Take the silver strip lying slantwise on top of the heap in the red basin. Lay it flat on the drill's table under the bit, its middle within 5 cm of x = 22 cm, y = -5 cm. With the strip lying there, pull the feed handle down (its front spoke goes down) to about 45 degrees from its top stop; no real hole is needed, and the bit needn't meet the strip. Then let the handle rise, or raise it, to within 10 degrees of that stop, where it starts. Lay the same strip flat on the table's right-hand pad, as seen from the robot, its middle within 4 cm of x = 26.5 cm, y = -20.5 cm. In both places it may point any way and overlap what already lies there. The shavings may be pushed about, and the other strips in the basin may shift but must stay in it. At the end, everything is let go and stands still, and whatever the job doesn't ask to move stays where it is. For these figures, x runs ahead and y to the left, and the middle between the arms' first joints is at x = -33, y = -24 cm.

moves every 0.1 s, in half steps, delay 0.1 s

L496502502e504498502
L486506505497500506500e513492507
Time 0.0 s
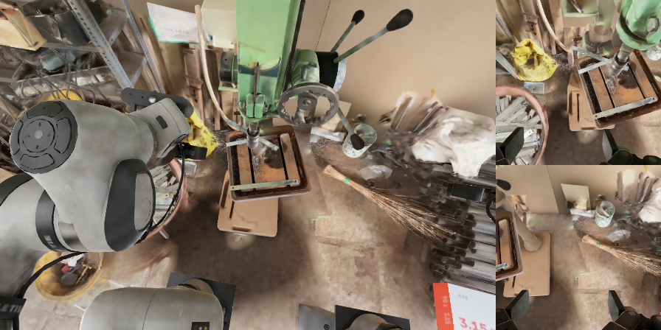C563 R622625296507587550598502483089e587580148 L461626324508587548598502480089e454579172

L469514511497498512500e529480517
L450520516494498518500e544470528
L438526518492500523500e555462539
L424532519488500525500e560456552
L414538520483500529500e562450568
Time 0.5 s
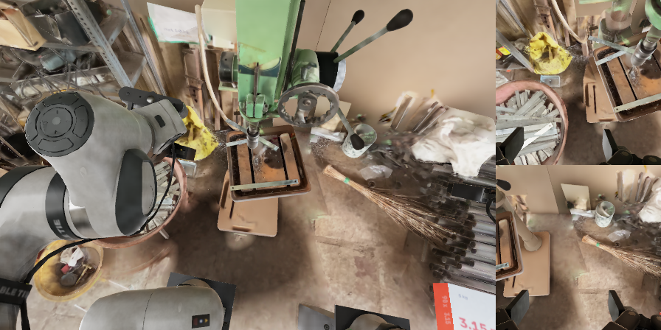C563 R622625296507587550598502483089e587580148 L451631326498589545597512480089e461574177

L402546517479502528500e563448582
L397552511475504528500e558450594
L391560504472508526500e549452605
L388570498468510523500e534454616
L386578492466512517500e517456626
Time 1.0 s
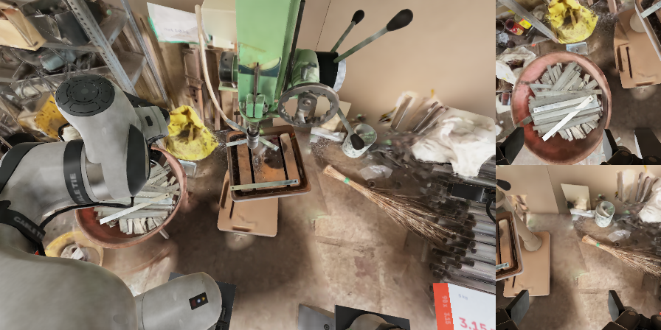C563 R622625296507587550598502483089e587580148 L426644328476594526591531471089e475561198

L389586484465516511500e498462628
L392592474465518505500e476470628
L400598469466520499500e455476622
L409604464469522491500e431484614
L421604461473524486500e413492601
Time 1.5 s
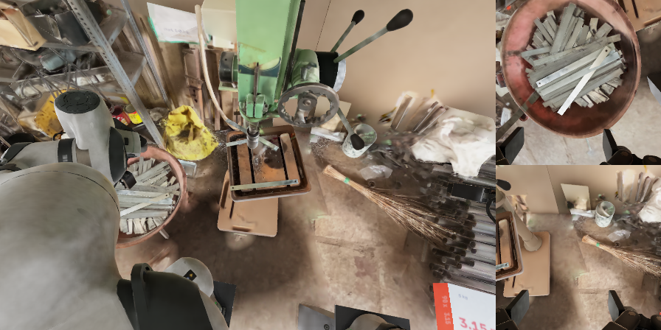C563 R622625296507587550598502483089e587580148 L396671320472596496581522445089e470552232

L433606460478524480500e398500581
L447602463484524476500e388508560
L457598470492524473500e380516539
L464590475500524474500e380522515
L472580479506524474500e384528494
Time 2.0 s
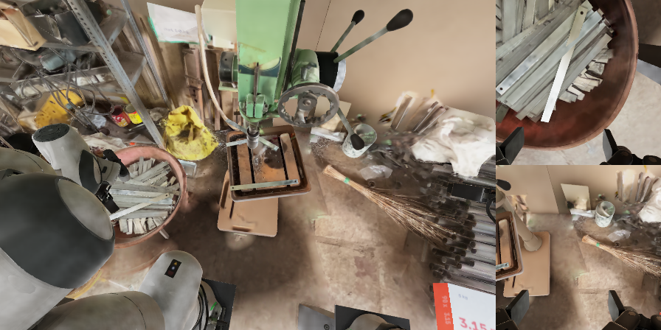C563 R622625296507587550598502483089e587580148 L382696310488598486569498428089e445553249

L475568490514526473500e380532469
L474566496521524472500e372542450
L473554508526518476500e385546439
L479526514523516486500e423538443
L480510518523512490500e445532441
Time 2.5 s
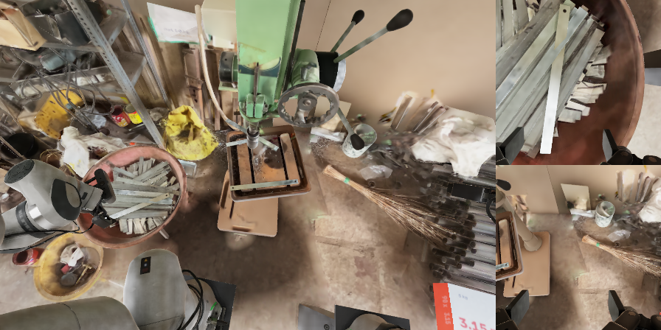C563 R622625296507587550598502483089e587580148 L375714307510600501551496414089e415563240

L475506514523510492500e450536435
L471504513525508494500e454536436
L475496514520506498500e467530445
L479492512516506499500e480522456
L483492509512504501500e487516469
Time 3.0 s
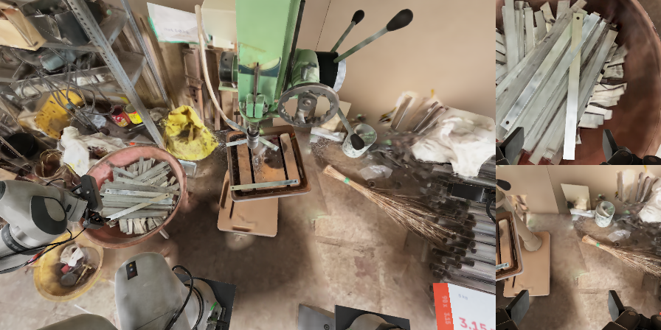C563 R622625296507587550598502483089e587580148 L369715311515597519545511411089e404571226

L489496505508502501500e492510481
L498498502e497504492
hold
hold
hold
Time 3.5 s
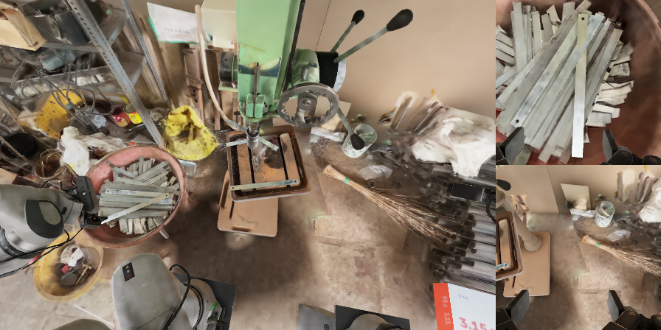C563 R622625296507587550598502483089e587580148 L367714312515596524543515411089e402573222

hold
L504514502500500500460
L510528503500500500460
L515550507500500500460
L517560510500500500460
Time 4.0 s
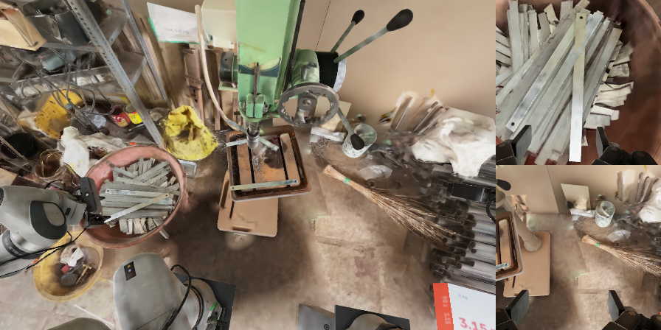C563 R622625296507587550598502483089e587580148 L369718312516596523543515411071e401574223

L517562510500500500470
L511554509502500500479
L506536505500500502489
L504530504
L506526505
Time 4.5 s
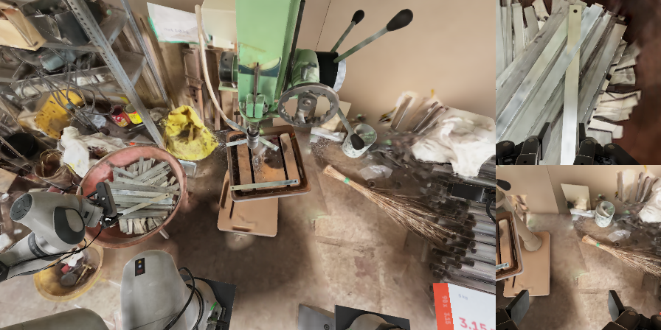C563 R622625296507587550598502483089e587580148 L373730313516596524543515411036e394581229

L505528507
L504524504
L500516502502502500500
L500512502
L498514500
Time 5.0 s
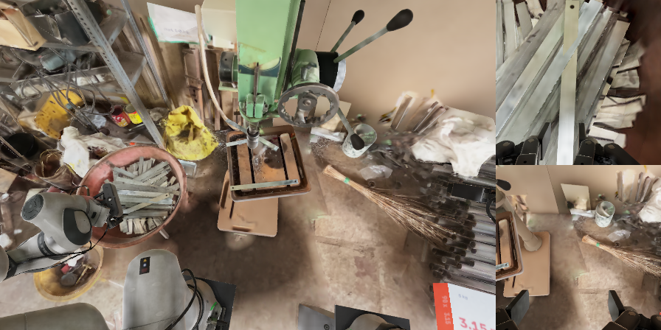C563 R622625296507587550598502483089e587580148 L375736314516596523542515411036e391584233

L498512500
L498510504
L498508504
L498508502
L498510500
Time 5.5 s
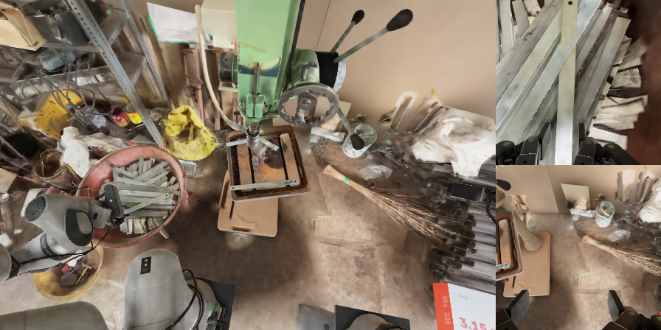C563 R622625296507587550598502483089e587580148 L375738314516596523542515410036e390586234

L496506500
L496504502
L498504502
L498504502
L498504502
L498504502
L498504502
L498504502
L498504502
L498504502
L498504502
L498504502
L498504502
L498502502500500500464
L498500500500500500464
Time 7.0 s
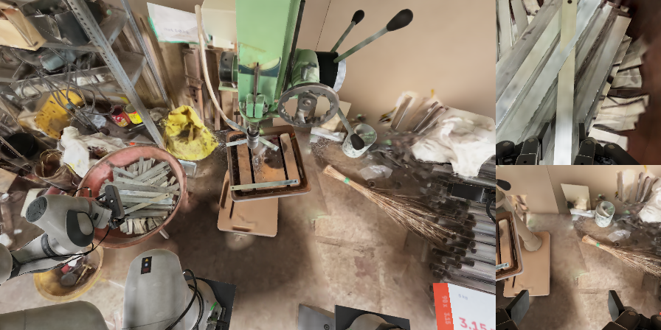C563 R622625296507587550598502483089e587580148 L375739314516596524542515410034e390586234

L498498500500500500467
L498494504500500500477
L498494504500500500480
L500496500500500500480
L500484500500500500480
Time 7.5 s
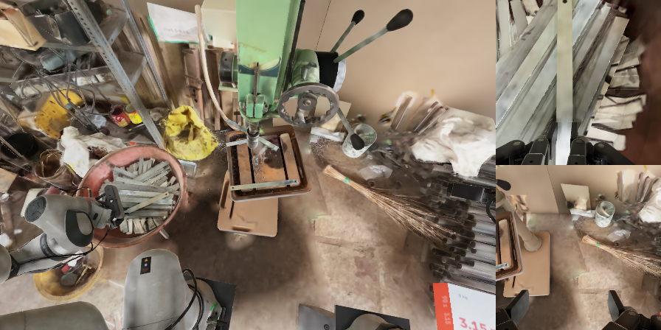C563 R622625296507587550598502483089e587580148 L375738314516596523542515410020e391585233

L500472500
L500452498
L500442496
L502438496
L503440494
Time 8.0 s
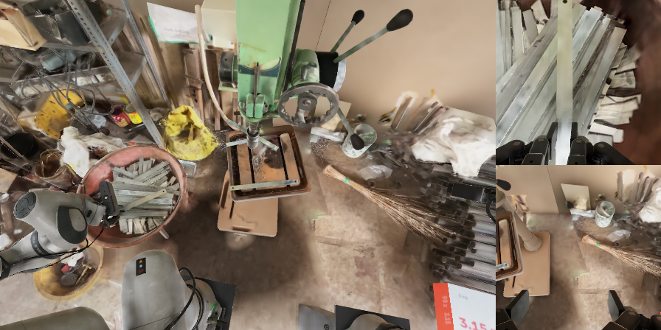C563 R622625296507587550598502483089e587580148 L374729314516596523542515411020e395580229

L504452496
L504464496
L504482498
L502494498
hold
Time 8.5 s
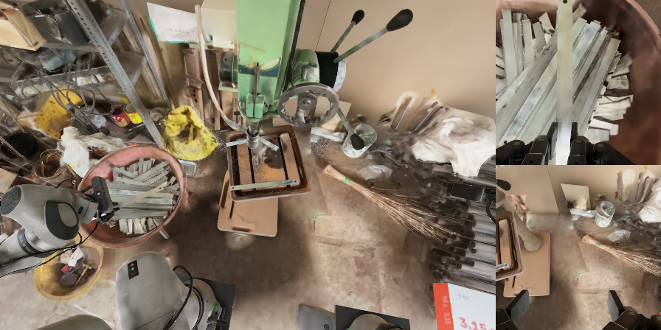C563 R622625296507587550598502483089e587580148 L375720314516596523542515410020e400574225

hold
hold
R500500500500500500471 L515500507500496500490
R500500500500500500471 L531500517500492498490
R500500500500500500473 L550500529500486498490
R500500500500500500483 L555498533498484498490
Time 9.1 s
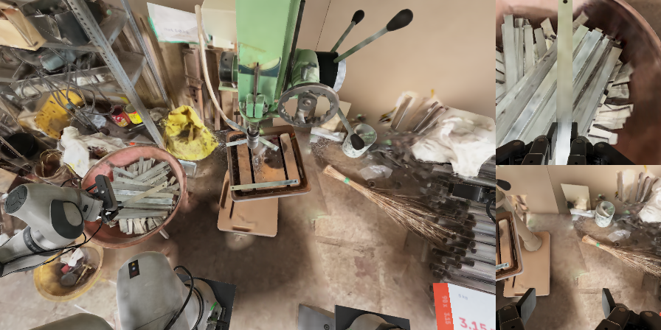C563 R622625296507587550598502483072e587580148 L379720316516596524546514412020e401573228

R500500500500500500492 L557500533498484500490
L557500533498484500490
L557502533500482498490
L557502531500482498490
L557500531500484498490
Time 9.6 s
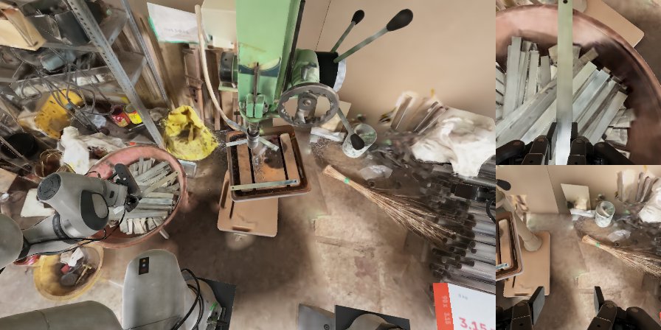C563 R622625296507587550598502483060e587580148 L395720325515596526559512420020e405570239

L557498531498484500490
L559500531498482498490
L557502531498482498490
L560502529500484498490
L558500527500484500490
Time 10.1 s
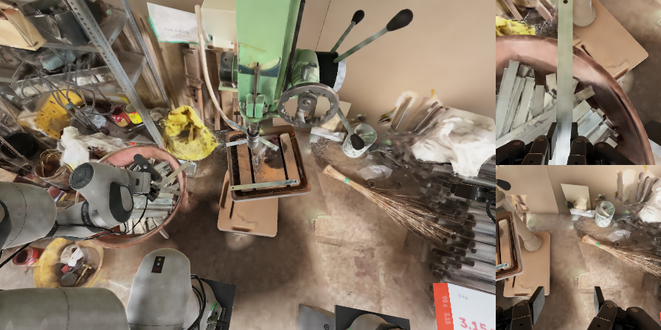C563 R622625296507587550598502483060e587580148 L411720333514595526571509430020e412567252

L562498524500482500490
L562498524498482498490
L560500522500484498490
L560500522500484498490
L564500520500482498490
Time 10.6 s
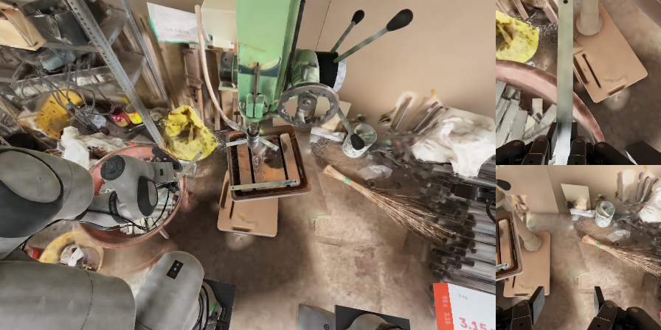C563 R622625296507587550598502483060e587580148 L427721340512595528581507442020e422565264

L565498518498482498490
R487500511497492506500 L563498518500484500490
R476500522497486512500 L561500514500484500490
R461498537494478522500 L565500514500484498490
R456498542492474523500 L565500512500484498490
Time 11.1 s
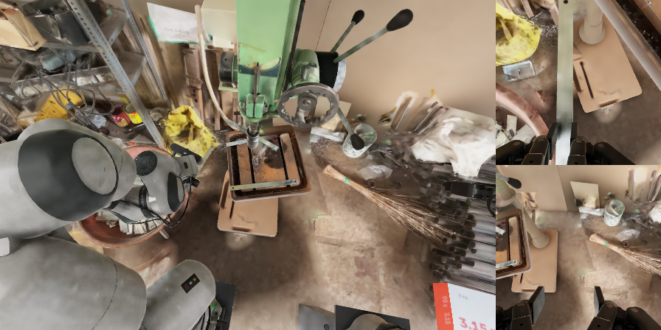C563 R619625299499587549599507490060e592577150 L445721344510595529589504455020e436564273

R452498542492472525500 L561498514500482498490
R454496542494472526500 L565500512500482498490
R454496540494472526500 L567498514500484498490
R456496542492474523500 L563500514498484498490
R454496542492474523500 L565500512498486498490
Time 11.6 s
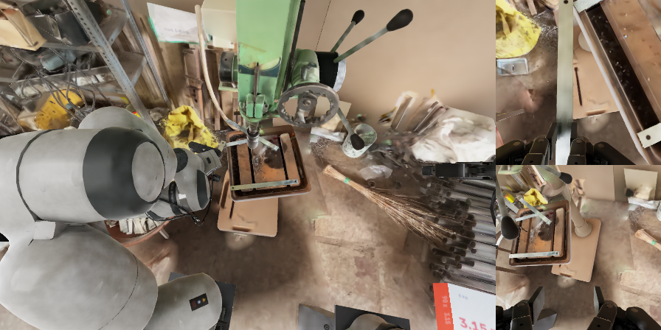C563 R606625309468587539595529513060e609566165 L462721347508595529595502469020e450565278

R456496542492472523500 L567502510500486498490
R456496540494472526500 L566502506500488500490
R456496544494472526500 L566504506500492500490
R454496544494472524500 L568504504
R456496544492472523500 L564506502
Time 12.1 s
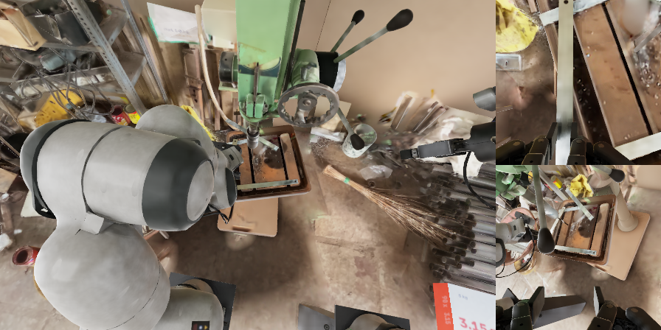C563 R594625319442579522580550533060e618558186 L481722348507595529598500478020e465566280

R456498542492474523500 L562506498
R456500540494474524500 L566504498
R455506534494480520500 L556502497
R455510528495484516500 L542504498
R458518516497490510500 L528502499
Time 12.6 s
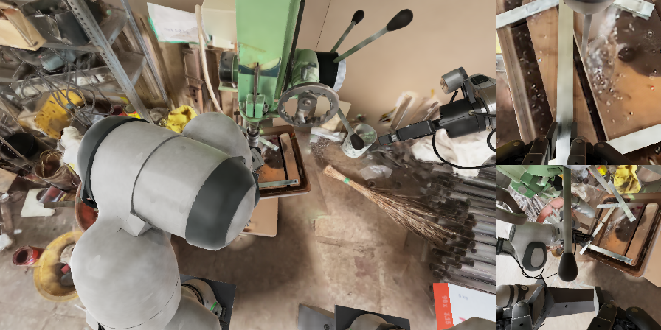C563 R582626329426567503561566544060e614553211 L497723347506595529598500478020e477567278

R465520511499494506500 L524502498
R480512504 L516500499
R484514503 L508504501
R482516500 L504506502
R478518500 L504506502
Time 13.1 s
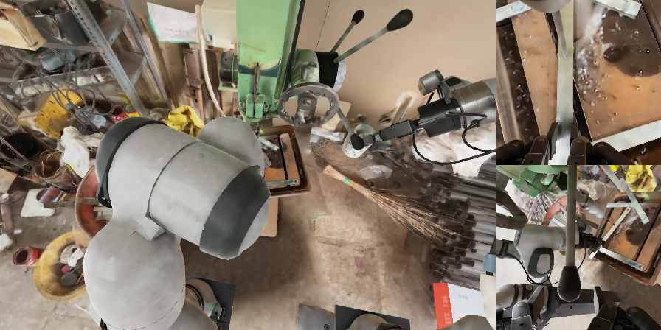C563 R575630330423564499556569546060e610553218 L501723346506595529598500478020e481568277

R484512501 L506504501
R490508501 L504502500
R488508501 L504504500
R486510501 L502504502
R486510501 L502504502
